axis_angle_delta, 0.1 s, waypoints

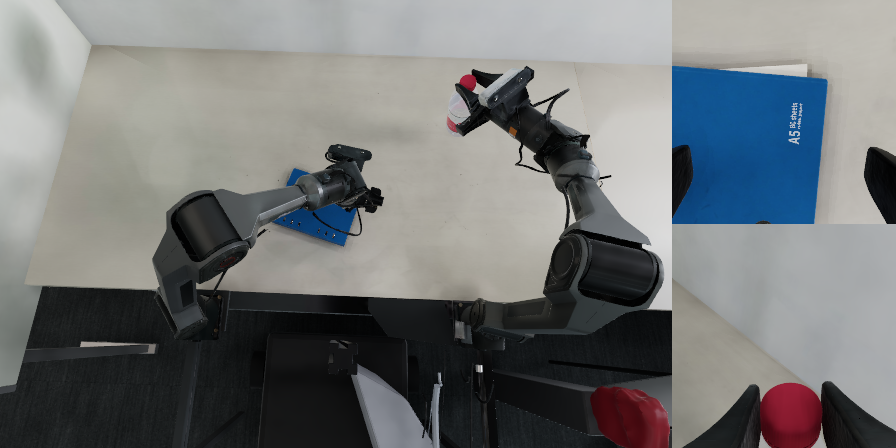R 444 -236 271, 80 53 -29, 60 -74 29, 31. L 274 -5 81, 25 -2 -97, -22 -97 -4, 98. Camera -41 15 878, 29 0 -96, 3 -100 1

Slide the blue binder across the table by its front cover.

right position: 5.3 -0.5 -0.8; rotation: 0.62 0.41 -0.67 13.1; gripper: 2.1
left position: -1.4 0.4 -1.9; rotation: 0.70 -0.46 -0.54 6.2; gripper: 9.9
